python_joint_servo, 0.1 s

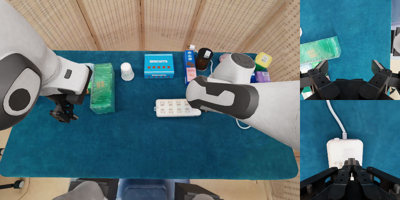R joints 4 6 1 -144 10 147 34, 449 -202 87, -6 10 -99, -99 -12 5, 1. L joints 0 -41 -1 -153 -1 112 46, 327 243 304, -1 0 -100, -100 3 1, 85. Camera 181 4 754, 38 3 -93, 10 -99 1
right.servo_j([0.070, 0.113, 0.017, -2.516, 0.177, 2.572, 0.593])
right.gripper.move(0.001)
left.servo_j([-0.002, -0.712, -0.015, -2.671, -0.010, 1.947, 0.797])
left.gripper.move(0.085)

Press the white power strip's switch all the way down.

right.servo_j([0.071, 0.134, 0.020, -2.510, 0.183, 2.588, 0.590])
right.gripper.move(0.000)
